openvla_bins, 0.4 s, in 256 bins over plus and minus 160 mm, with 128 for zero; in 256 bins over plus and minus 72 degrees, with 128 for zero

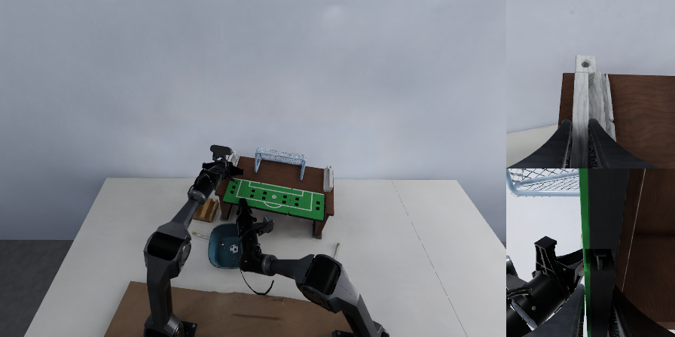R -38 130 906, -14 -74 65, -1 66 75, 14. L -105 -16 1005, 16 -23 96, 98 17 -12, 12. Camera 987, 1 -66 -75

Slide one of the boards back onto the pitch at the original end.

128 128 128 128 128 128 0 128 130 127 128 128 128 0
